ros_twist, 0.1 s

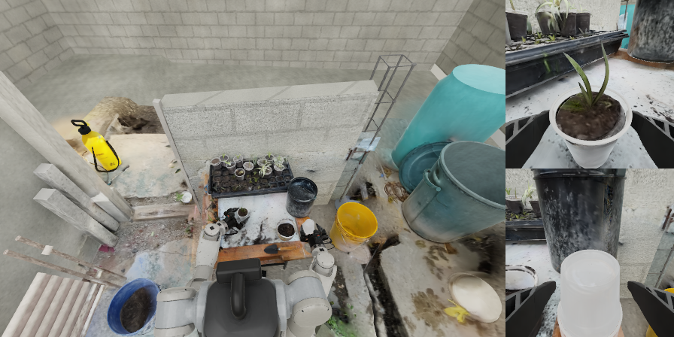R 397 -374 96, 94 0 -33, 0 -100 1, 82. L 542 -5 43, 60 -72 -34, -77 -64 -1, 82. Camera -109 -42 1249, 64 -3 -77, -8 -100 -2

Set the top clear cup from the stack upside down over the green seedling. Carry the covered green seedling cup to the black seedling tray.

right_twist: {linear: {x: -0.003, y: -0.004, z: 0.002}, angular: {x: 0.00, y: 0.00, z: 0.00}}
right_gripper: {position: 0.082}
left_twist: {linear: {x: -0.002, y: 0.005, z: 0.003}, angular: {x: 0.00, y: 0.00, z: 0.00}}
left_gripper: {position: 0.082}
